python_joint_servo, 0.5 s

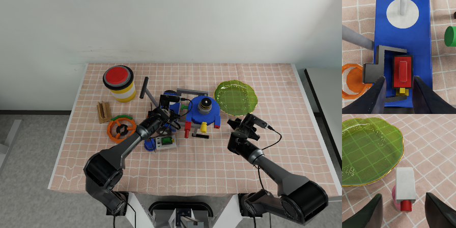R joints 30 80 -43 -63 52 105, 326 -291 151, 62 -45 -64, -59 -81 0, 45. L joints -35 99 -78 19 46 -38, 379 80 153, 50 -7 -86, -14 -99 0, 27. Camera -42 36 947, 47 2 -88, 1 -100 -2
right.servo_j([0.531, 1.402, -0.753, -1.101, 0.906, 1.830])
right.gripper.move(0.045)
left.servo_j([-0.619, 1.721, -1.366, 0.324, 0.809, -0.668])
left.gripper.move(0.027)

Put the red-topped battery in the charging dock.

left.servo_j([-0.631, 1.726, -1.354, 0.333, 0.793, -0.685])
left.gripper.move(0.026)
